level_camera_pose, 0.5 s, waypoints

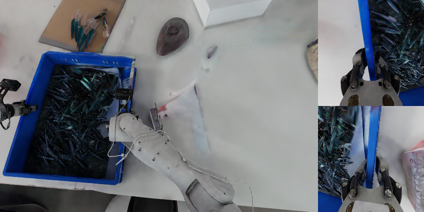R -140 846 265, -14 86 49, 99 15 2, 21. L -562 847 301, 23 86 45, 97 -17 -18, 22. Camera 916, 0 94 34, 100 0 0
R465711316486586549599515502021 L360712325523586545597483482022

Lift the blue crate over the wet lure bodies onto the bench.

R465713317484585550599517503046 L358713326523585547597483482046
